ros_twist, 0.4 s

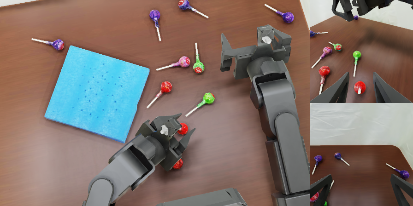R 436 -235 112, 92 -1 -39, -2 -100 -1, 99. L 279 -60 79, 44 -79 -43, -87 -49 0, 40. Camera 107 43 1055, 23 -5 -97, -22 -98 0

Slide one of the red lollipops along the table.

right_twist: {linear: {x: 0.000, y: 0.000, z: 0.000}, angular: {x: 0.00, y: 0.00, z: 0.00}}
right_gripper: {position: 0.099}
left_twist: {linear: {x: -0.016, y: 0.025, z: 0.033}, angular: {x: 0.00, y: 0.00, z: 0.00}}
left_gripper: {position: 0.041}
